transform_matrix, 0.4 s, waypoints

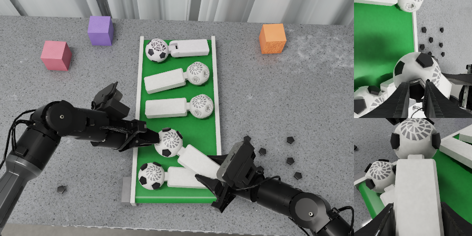R 214 -53 133, 43 75 -50, 85 -53 -6, 44. L 264 70 178, 15 -75 -65, -4 -66 75, 18. Camera -1 0 850, 42 2 -91, 3 -100 -1
right matrix: 0.308 0.848 0.432 0.214 0.403 -0.527 0.748 -0.053 0.862 -0.056 -0.504 0.133; gripper: 0.044
left matrix: 0.987 -0.043 0.153 0.264 0.087 -0.660 -0.746 0.070 0.133 0.750 -0.648 0.178; gripper: 0.018

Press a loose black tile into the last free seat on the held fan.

right gripper: 0.000
left matrix: 0.988 -0.047 0.145 0.263 0.078 -0.657 -0.750 0.067 0.130 0.752 -0.646 0.176; gripper: 0.013
